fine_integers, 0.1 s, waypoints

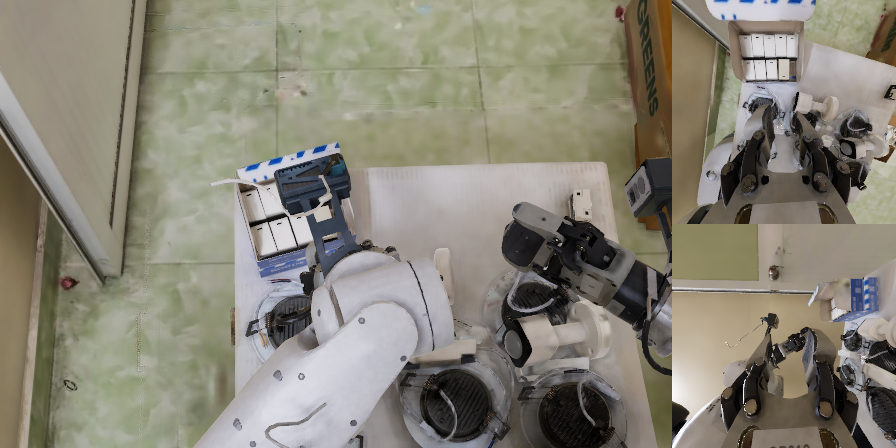R 478 -182 239, 53 85 3, 4 1 -100, 42. L 463 -11 163, 52 14 -84, 33 -94 4, 29. Camera 107 -15 1104, 39 1 -92, 3 -100 0
47779,-18169,23867,-15026,4067,-4663,4226,46311,-1099,16272,-29213,-5098,-8692,2897

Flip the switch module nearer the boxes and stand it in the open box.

done
